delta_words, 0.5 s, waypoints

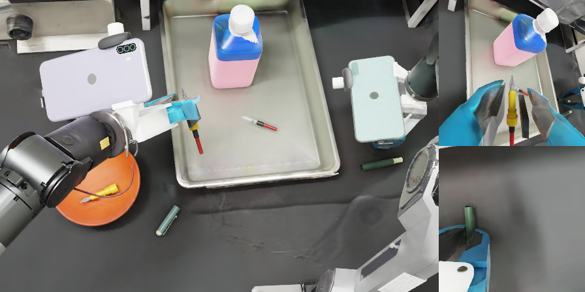R 398 855 359, 1 100 1, 3 -1 100, 9. L 12 690 330, 45 65 61, 83 -56 -1, 6. Camera 866, 9 93 36, 100 -9 0

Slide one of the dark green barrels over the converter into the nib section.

R left 36 up 49 near 13 tipaway 7 cw 6 tipleft 2 close 9 L down 1 tipnear 1 close 6
